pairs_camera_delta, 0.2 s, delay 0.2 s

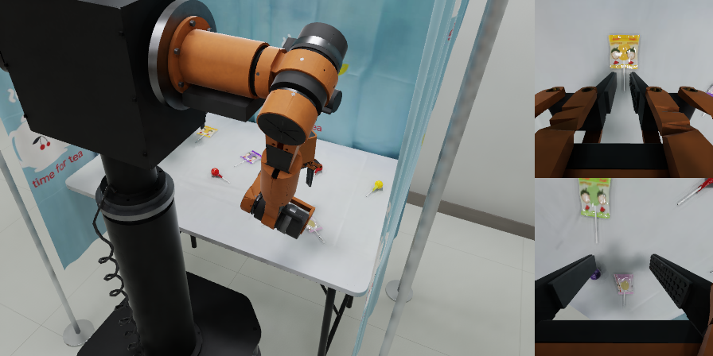R 83 31 1288, -1 74 67, 90 -28 33, 73. L -243 -193 1576, 6 67 74, 90 28 -33, 19. Camera 902, 1 -78 -63

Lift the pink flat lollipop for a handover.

R: position x=+37 y=+50 z=-44 rotation rx=-3.1 ry=+1.3 rz=+0.2 | L: position x=+2 y=-2 z=-1 rotation rx=+0.1 ry=+0.2 rz=+0.2 grip=+1
